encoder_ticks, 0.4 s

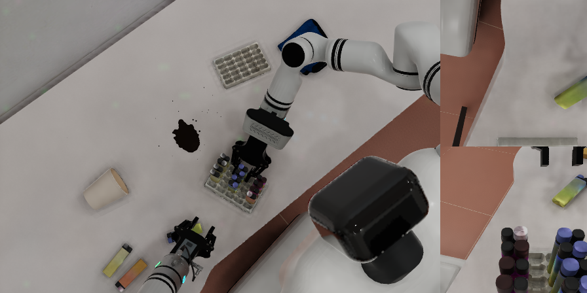R joints 38 107 -125 -46 95 65 -102, 261 -35 20, -16 63 -76, 97 25 0, 26. L joints -29 -67 172 99 -3 2 -221, 229 122 82, 19 -62 -76, 96 27 1, 32. Camera 117 178 1203, 18 -18 -97, -70 -71 0
2486,3261,624,1525,3131,2782,884,26,1713,1289,4010,3178,2013,2068,-465,32

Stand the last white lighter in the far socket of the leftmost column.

2484,3259,622,1517,3128,2780,888,26,1326,1270,4060,3159,1198,1627,58,36
